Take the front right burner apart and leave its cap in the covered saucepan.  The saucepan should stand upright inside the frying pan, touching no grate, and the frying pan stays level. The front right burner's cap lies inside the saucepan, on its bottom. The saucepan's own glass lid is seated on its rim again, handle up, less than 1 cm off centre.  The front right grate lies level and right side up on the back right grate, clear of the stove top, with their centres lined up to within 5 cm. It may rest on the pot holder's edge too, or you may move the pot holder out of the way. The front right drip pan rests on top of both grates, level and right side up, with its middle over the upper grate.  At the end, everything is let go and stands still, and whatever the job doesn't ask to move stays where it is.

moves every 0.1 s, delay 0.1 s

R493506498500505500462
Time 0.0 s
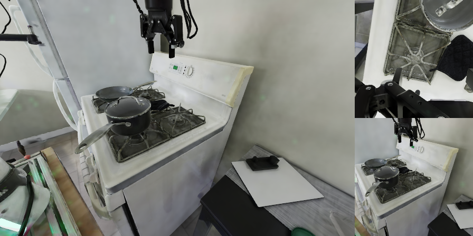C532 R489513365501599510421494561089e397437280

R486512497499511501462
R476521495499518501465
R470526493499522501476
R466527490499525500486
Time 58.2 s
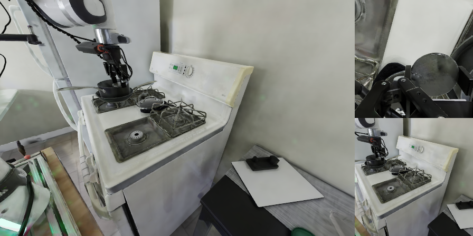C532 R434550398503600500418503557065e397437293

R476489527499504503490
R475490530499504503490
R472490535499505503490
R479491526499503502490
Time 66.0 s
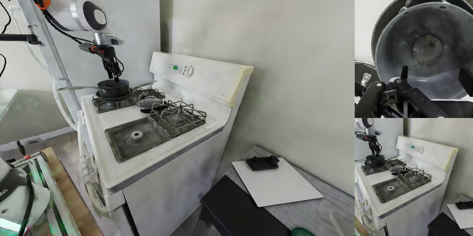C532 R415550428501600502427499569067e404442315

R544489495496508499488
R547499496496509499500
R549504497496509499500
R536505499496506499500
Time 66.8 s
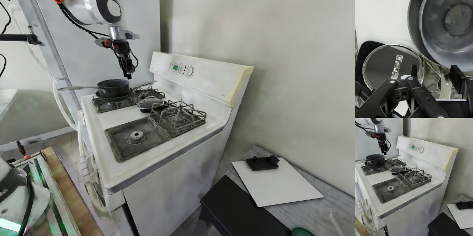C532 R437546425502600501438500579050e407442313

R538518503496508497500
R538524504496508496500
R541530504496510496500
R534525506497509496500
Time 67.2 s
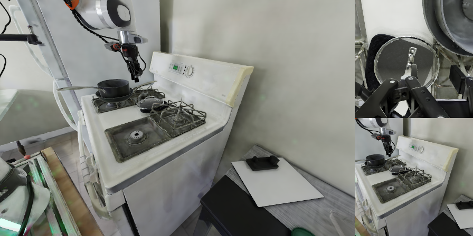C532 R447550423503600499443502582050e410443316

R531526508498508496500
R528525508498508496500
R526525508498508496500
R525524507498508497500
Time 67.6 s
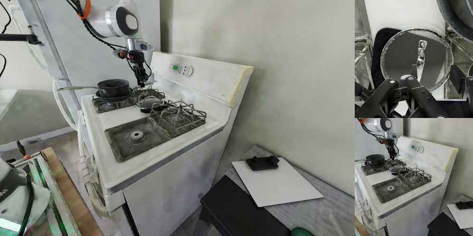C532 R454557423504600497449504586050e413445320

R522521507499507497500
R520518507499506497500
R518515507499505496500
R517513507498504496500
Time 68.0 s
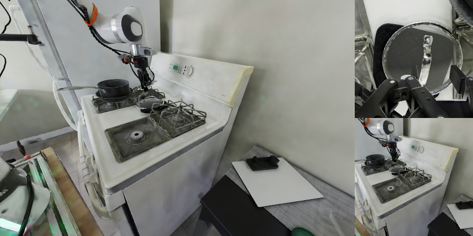C532 R458562423504600497453504588050e415447322

R516513507498504497500
R516513507499504497500
R516514507499505497500
R514512506499504497500
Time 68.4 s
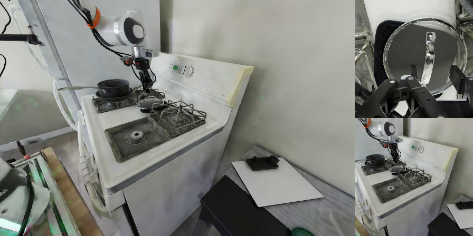C532 R460564423504600497454505589050e416448324

R512510506498504497500
R511508506498503497500
R510506507499503497500
R509506506499503497500
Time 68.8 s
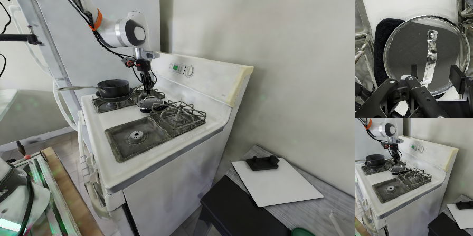C532 R461565423505600497455505589050e417448324

R509506506499503497500
R509506505498502497500
R509506505498502497500
R509506505498502497500
R509506505498502498500
R509506505498502498500
R508506505498503498500
R508506505498503498500
R508507505498503498500
R508507505498502498500
R508507505498502498500
R508506505498502498500
R508506505498502498500
R508506505498502498500
R508506505498502498500
R508506505498502498500
R507506504498502498500
R505505503
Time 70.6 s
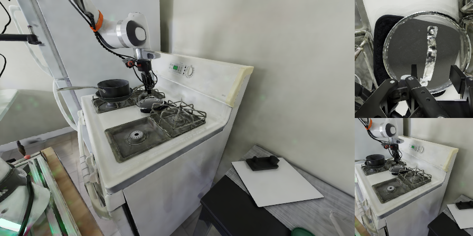C532 R462566424506600497456506590050e417449325

R501502501
hold
R499498499
R498498498
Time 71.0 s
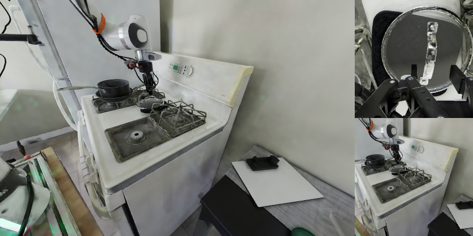C532 R464567425507600496457507590050e419450327

R498498498
R498498498
R498504496499505501500
R499510495498509501500
R499515495498508501500
R498517496498505501500
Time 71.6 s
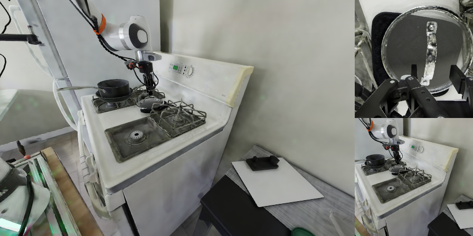C532 R464568424506600495461507592050e419451327

R499515498
R500509499
R500507501
R501507501
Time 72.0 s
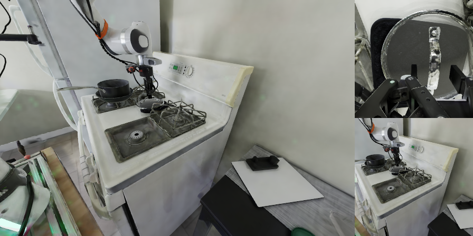C532 R464573423505600493463508593050e420452329

R501508502
R501509502
R501509501
R501506501
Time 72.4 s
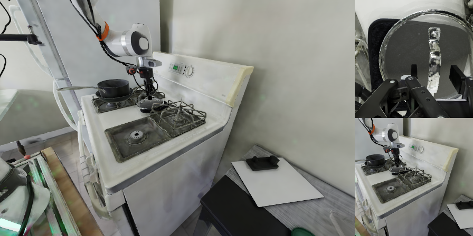C532 R463575423505600493464508593050e420453330

R501504501
R501501500501500499460
R502500500501500499460
R502500500501500499460
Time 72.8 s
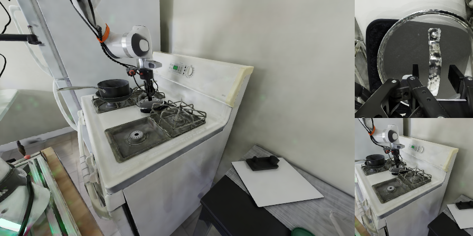C532 R463577424505600493464508593047e421453331

R501500500501500499464
R501500500501500499474
R501500500501500499484
R501500500501500499486
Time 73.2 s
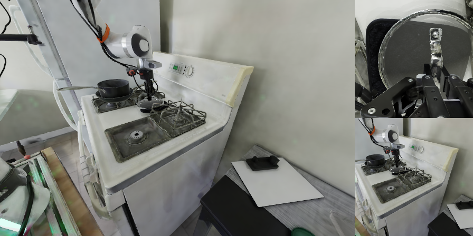C532 R463577424505600493464508593015e421453331

R501500500501500499485
R501500500501500499485
hold
hold
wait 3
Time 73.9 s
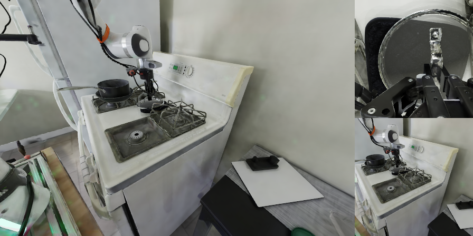C532 R464577424505600493464508593015e421453331

hold
hold
hold
hold
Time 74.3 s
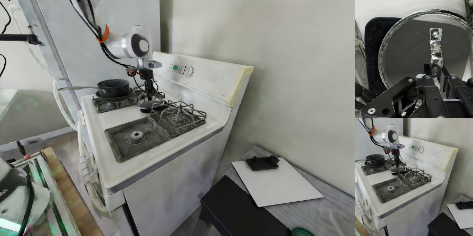C532 R464577424505600494464508593015e421453330

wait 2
R500490499
R500480499
R500461499500500501490
R499443499
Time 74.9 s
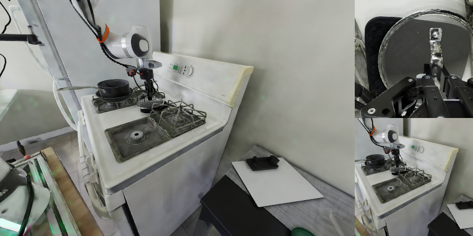C532 R464576424506600494464507593015e420453330

R497424498500500502490
R495413499501500503490
R486410500501499505490
R478412500501498506490
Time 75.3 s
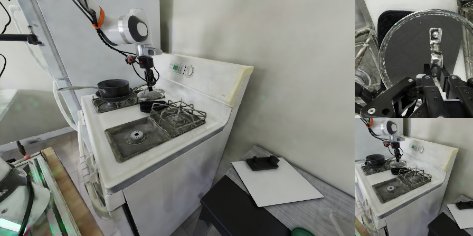C532 R466559424508600495466507594015e417448324

R464432502501497506490
R453451504501497506490
R446467504500496506490
R442481503500498506490
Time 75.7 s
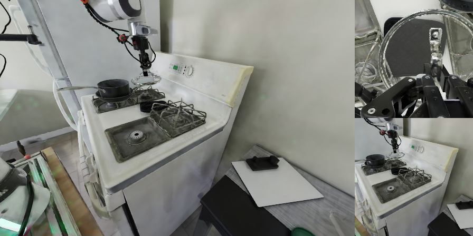C532 R459540424507600498465505594015e412444317

R441489502500499505490
R441492500500499505490
R455491498500499504490
R456490499501500504490
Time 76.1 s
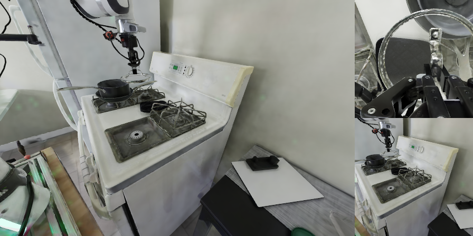C532 R444540426505600497464504593015e408443316

R454490500501500504490
R449491501502500504490
R457490502502500504490
R459490502502500504490
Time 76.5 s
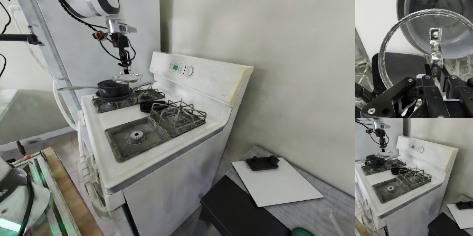C532 R433540426504600497464504593015e406442314

R463490502502500504490
R465490503502500504490
R467490503502500504490
R471490503503499504490
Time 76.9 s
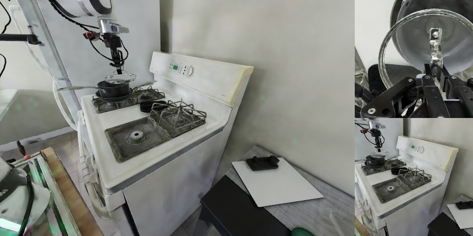C532 R425541426504600497464504593015e404441314

R474489503503499504490
R477489502502500504490
R479488502502500504490
R479488502502500503490
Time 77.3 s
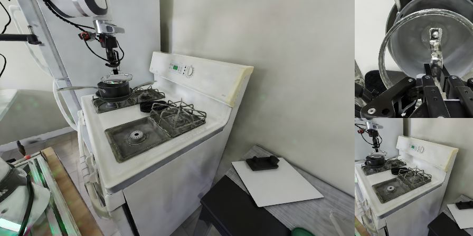C532 R420541426503600498464503593015e403441313

R479489503502500503490
R479489502502499503490
R482489502502499503490
R485488502502499503490
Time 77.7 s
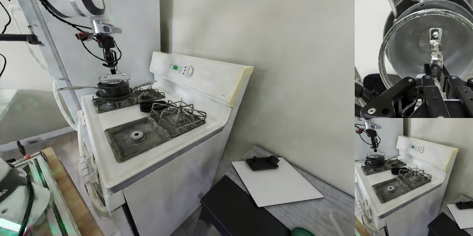C532 R416541427503600498464503593015e402441313

R488488502502500503490
R490488502502500503490
R490488502501500503490
R490488502501500503490
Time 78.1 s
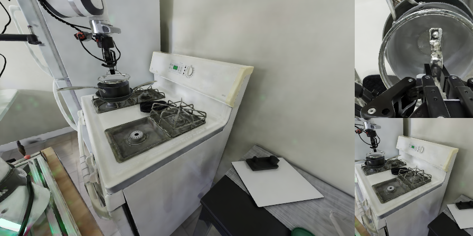C532 R415541427503600498464503593015e402441313

R490488502501499503490
R490488502501499503490
R490488502501499503490
R490488502501499503490
R490488502501499503490
R490488502501499503490
R491489502501499503490
R494491501
R498494500
R500497499
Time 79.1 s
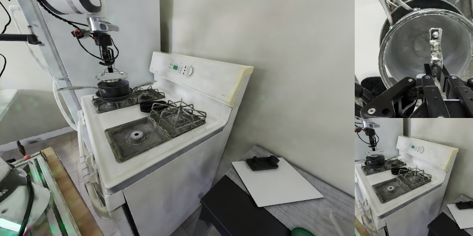C532 R413539427501600500465500594015e402441312

hold
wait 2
R500503499
R501508498
R501512498500499501490
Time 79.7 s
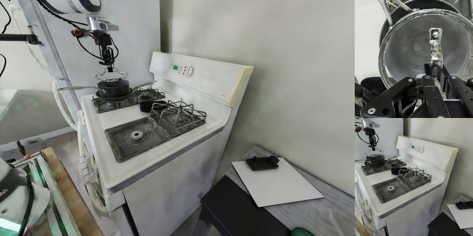C532 R413539427501600500465500594015e401440311

R500516497
R500514499
R500514501
R501513503
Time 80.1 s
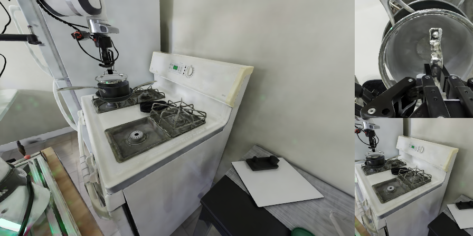C532 R413541426501600499465501594015e402440311

R501512504
R501513504
R501514505
R501514505
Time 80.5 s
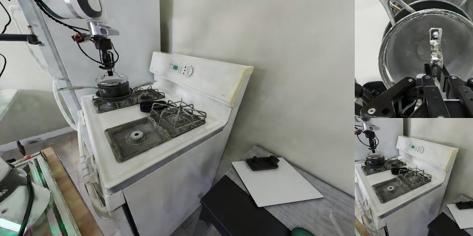C532 R413543425500600499465501594015e402440311

R501512505
R501509505
R501507506
R501505506
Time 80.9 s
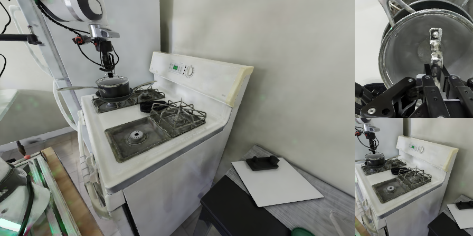C532 R412545425500600499465501594015e402441312

R501505506
R501505505
R501505505
R501505505
R501505505
R501505505
R501505505
R501504503
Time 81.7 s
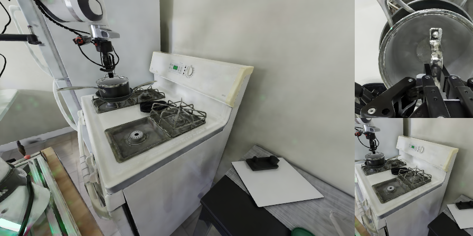C532 R413546426500600500465500594015e402441312

R501503502
R500501502
R500501502
hold
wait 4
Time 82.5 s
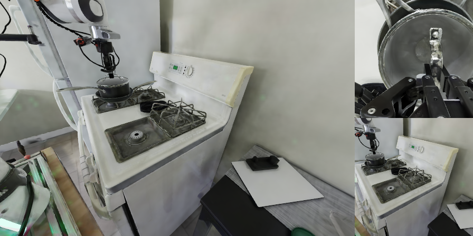C532 R413546426500600501464500593015e402441313

hold
hold
hold
hold
R501500499500500500533
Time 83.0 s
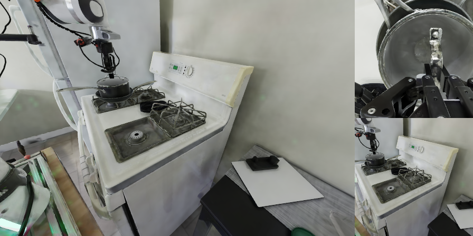C532 R413547427500600501464499593015e402441313

R501500499500500500533
R501500499500500500532
R500500499500500500523
R500501499500500500513
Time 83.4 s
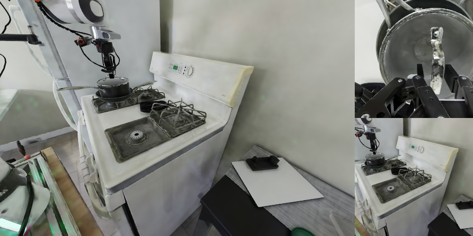C532 R413547427500600501464499593040e402441313

R499501499
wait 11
R500491499
R500481499
R503470489501499501500
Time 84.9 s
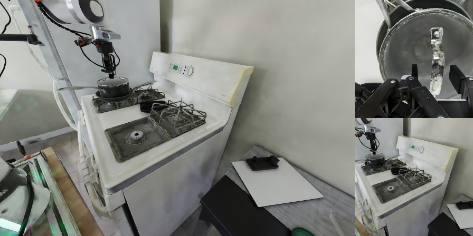C532 R413547427500600501464499593049e402441313

R506461478501498502500
R510470463502496503500
R514482451502496503500
R516494443502495503500
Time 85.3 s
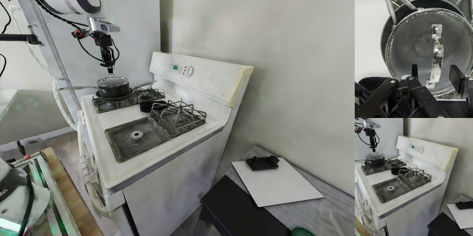C532 R414539425499600504462496592049e401439308

R515504442503495504479
R515509445504495504479
R514511448505495504482
R513516451506495504493
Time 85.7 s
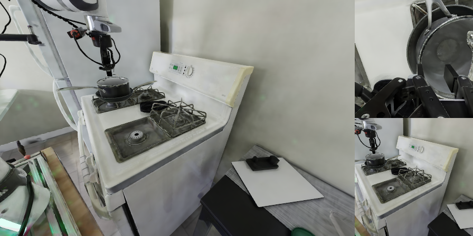C532 R419539411495600505457493590035e397437295

R512519454506495504500
R512522456506494503500
R511525458506494503500
R510527461506495503500
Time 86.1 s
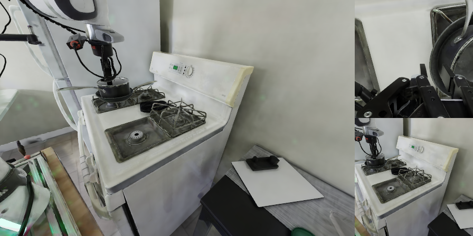C532 R423547396490599510452486587027e394437285

R509528463506495504500
R509529465506495504500
R509529466506495504500
R508528467506494504500
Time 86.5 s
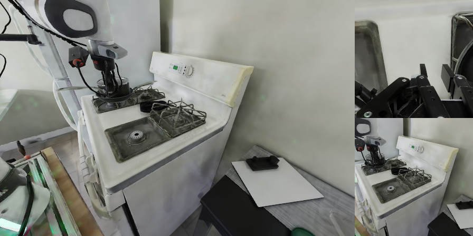C532 R427556386486598513449482584027e394437280

R507528468506494504500
R506528469506494504500
R506527471506494504500
R503517481505496503500
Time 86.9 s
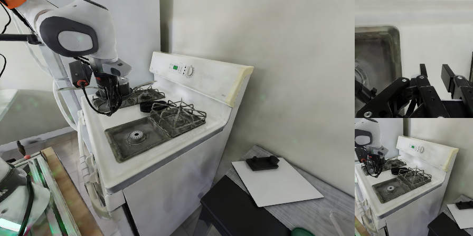C532 R430567376482597516445476580027e396437279

R503517486504497502500
R502517490504498502500
R502518491503498502500
R503518492502498502500
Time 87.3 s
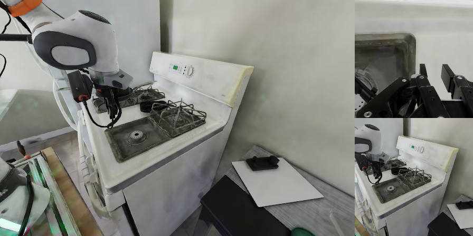C532 R432574369479596519443472577027e398437278

R504515495
R504512498
R503510500
R503509501
